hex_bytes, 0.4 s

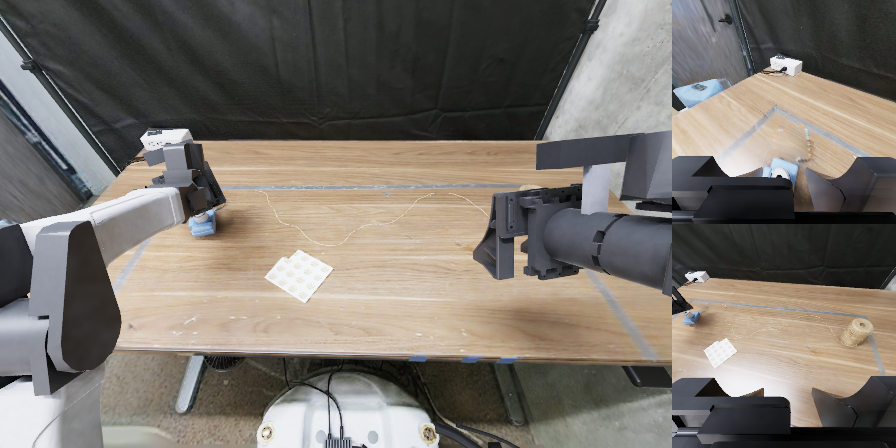R 231 322 240, -17 61 77, 98 4 19, 74. L -344 469 503, -49 50 72, 83 -1 56, 64. Camera 533, -1 73 68, 100 2 0

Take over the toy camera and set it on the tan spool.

8008038008008008000077E580480D8087F98031AF
